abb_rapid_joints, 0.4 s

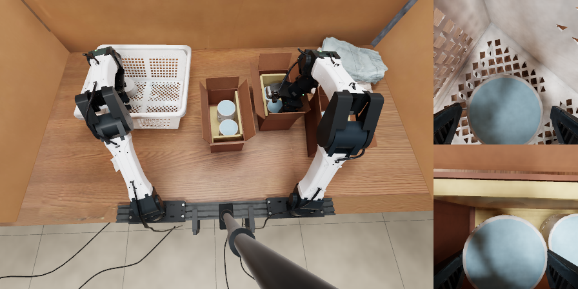R joints -5 118 93 -69 -21 -98, 378 -218 87, -3 36 -93, 100 4 -2, 72. L joints 16 142 125 -79 -25 -106, 417 441 48, -22 37 -90, 86 51 0, 90. Camera -27 33 790, 34 -1 -94, -3 -100 0
T_ROB_R: MoveAbsJ [-4.5,117.6,93.3,-69.5,-21.3,-97.8], vmax, fine, tool0;
T_ROB_R: g_MoveTo 71.8;
T_ROB_L: MoveAbsJ [16.4,142.4,124.8,-79.2,-24.6,-106.1], vmax, fine, tool0;
T_ROB_L: g_MoveTo 89.9;

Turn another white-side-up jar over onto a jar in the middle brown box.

T_ROB_R: MoveAbsJ [-5.0,117.8,93.5,-69.6,-23.4,-97.7], vmax, fine, tool0;
T_ROB_R: g_MoveTo 31.0;
T_ROB_L: MoveAbsJ [16.6,143.2,125.3,-79.5,-24.8,-106.1], vmax, fine, tool0;
T_ROB_L: g_MoveTo 90.6;
